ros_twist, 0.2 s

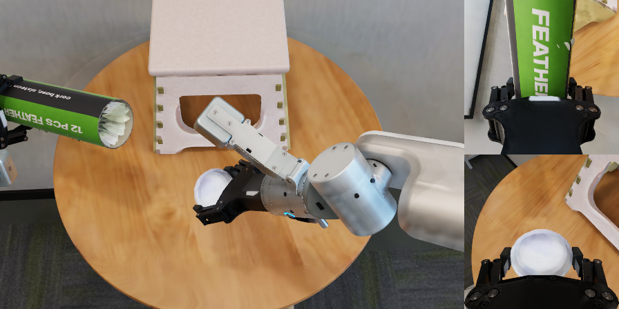R 501 31 153, 36 57 -74, 83 -56 -2, 67. L 634 334 173, 78 -52 -36, -47 -10 -87, 67. Camera 157 4 859, 50 1 -87, 1 -100 -1

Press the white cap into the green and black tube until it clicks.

right_twist: {linear: {x: 0.039, y: 0.092, z: 0.113}, angular: {x: 0.53, y: -0.37, z: 0.16}}
right_gripper: {position: 0.026}
left_twist: {linear: {x: 0.000, y: 0.000, z: 0.000}, angular: {x: 0.00, y: 0.00, z: 0.00}}
left_gripper: {position: 0.026}
